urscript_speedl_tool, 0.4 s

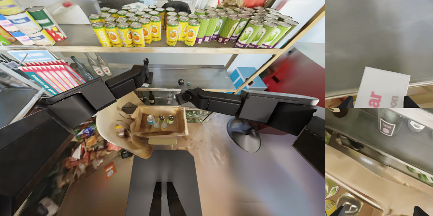R 127 506 363, -21 86 47, 91 -1 42, 55. L -100 457 478, 6 86 51, 99 1 -15, 41. Base. Camera 244, 1 87 49, 100 -1 0

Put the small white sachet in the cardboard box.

speedl(in_tool([0.013, 0.077, 0.004, -0.20, -0.03, 0.32]), a=5) # right
rq_move(126) # right
speedl(in_tool([-0.078, 0.132, -0.023, 0.03, 0.00, -0.06]), a=5) # left
rq_move(164) # left
set_base([0.000, 0.000, 0.000])
